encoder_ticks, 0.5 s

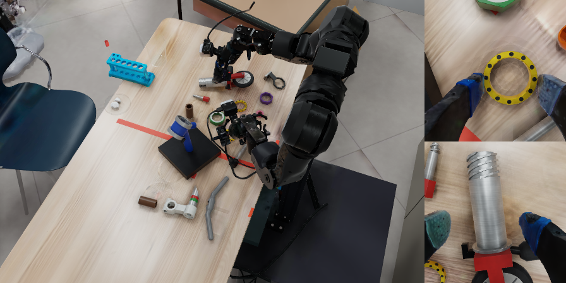R joints 27 27 -12 51 23 21 -50, 372 -256 62, 39 10 -92, 26 -97 1, 60. L joints -10 0 47 68 -8 -2 45, 240 -66 23, 32 -37 -87, -72 -70 3, 45. Camera -20 739 1240, 21 -52 -83, -93 -38 0
2355,2357,1917,2623,2308,2290,1479,60,1934,2053,2580,2823,1962,2030,2563,45

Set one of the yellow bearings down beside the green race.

2354,2358,1917,2623,2308,2290,1478,59,1934,2050,2579,2825,1963,2034,2561,0
